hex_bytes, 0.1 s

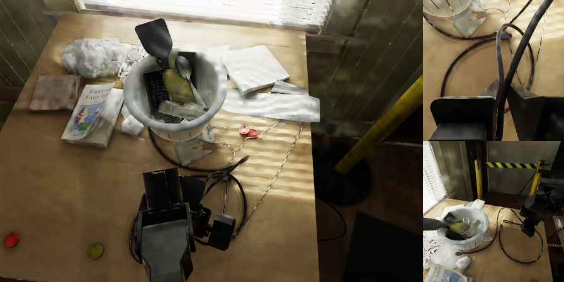R -37 650 190, 17 87 45, 95 -1 -33, 7. Camera 765, 0 87 49, 100 0 0

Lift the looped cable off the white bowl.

7CE8167F8800800800FB5
